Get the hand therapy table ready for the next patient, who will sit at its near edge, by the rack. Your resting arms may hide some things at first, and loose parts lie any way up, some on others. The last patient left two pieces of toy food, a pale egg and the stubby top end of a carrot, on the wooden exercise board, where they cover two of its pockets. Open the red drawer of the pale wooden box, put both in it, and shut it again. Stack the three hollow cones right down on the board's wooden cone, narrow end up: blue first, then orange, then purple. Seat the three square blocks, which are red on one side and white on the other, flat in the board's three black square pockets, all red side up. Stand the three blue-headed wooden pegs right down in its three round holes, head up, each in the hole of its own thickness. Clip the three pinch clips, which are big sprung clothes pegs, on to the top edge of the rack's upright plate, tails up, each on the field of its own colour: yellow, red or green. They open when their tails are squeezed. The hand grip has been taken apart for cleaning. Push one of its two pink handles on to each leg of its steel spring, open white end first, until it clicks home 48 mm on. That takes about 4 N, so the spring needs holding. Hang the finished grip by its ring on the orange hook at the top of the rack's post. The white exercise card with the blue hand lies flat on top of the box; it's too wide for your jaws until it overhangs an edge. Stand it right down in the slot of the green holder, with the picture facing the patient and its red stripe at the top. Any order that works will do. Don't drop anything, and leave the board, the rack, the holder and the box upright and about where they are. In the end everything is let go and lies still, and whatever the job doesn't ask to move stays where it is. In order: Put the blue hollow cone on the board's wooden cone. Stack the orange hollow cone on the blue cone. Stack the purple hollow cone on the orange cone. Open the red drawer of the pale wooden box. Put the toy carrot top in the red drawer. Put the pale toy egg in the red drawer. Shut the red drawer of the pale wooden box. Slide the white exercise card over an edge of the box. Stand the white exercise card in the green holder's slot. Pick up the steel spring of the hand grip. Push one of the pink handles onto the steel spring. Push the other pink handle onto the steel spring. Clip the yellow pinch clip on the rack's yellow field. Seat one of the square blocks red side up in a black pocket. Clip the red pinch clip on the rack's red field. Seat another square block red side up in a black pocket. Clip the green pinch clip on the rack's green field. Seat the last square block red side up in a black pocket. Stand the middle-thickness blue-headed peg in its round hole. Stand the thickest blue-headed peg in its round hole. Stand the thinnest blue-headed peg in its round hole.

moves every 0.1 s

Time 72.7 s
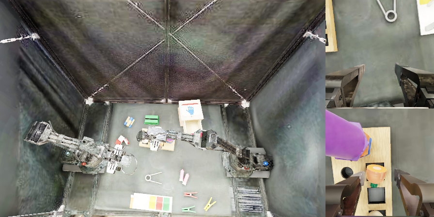C563 R492796333526597495481500402051 L438774299533594492525500597053

R500492505501502503500
R500489505501501503500
R499487505501501503500
R499486505501501503500
R498485505501501503500
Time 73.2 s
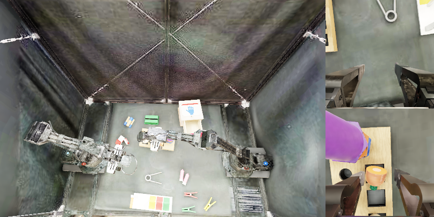C563 R492797333526597495480500402051 L438774299533594492525500597053

R499486505501501503500
R499487504501501503500
R500491504
R500496502
hold
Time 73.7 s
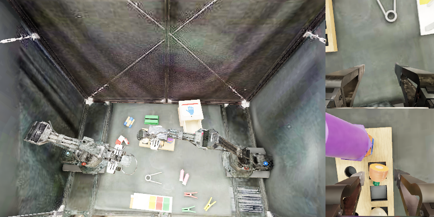C563 R492794335523597496480501402051 L438774299533594492525500597053

hold
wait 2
R500503500
R500506500
R500506500499500499500
R500508500
